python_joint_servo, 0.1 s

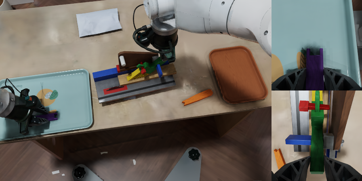R joints 15 -78 -44 -61 44 27 63, 521 -113 148, 1 -7 -100, 99 12 0, 18. L joints 19 -29 13 -70 -28 -5 -57, 414 314 20, 1 -42 -91, -100 -3 0, 24. Camera 87 43 824, 43 -6 -90, -14 -99 0
right.servo_j([0.259, -1.361, -0.759, -1.061, 0.768, 0.475, 1.106])
right.gripper.move(0.018)
left.servo_j([0.326, -0.501, 0.235, -1.221, -0.491, -0.086, -0.993])
left.gripper.move(0.024)

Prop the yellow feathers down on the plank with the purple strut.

right.gripper.move(0.000)
left.servo_j([0.282, -0.453, 0.225, -1.312, -0.474, -0.032, -1.009])
left.gripper.move(0.000)
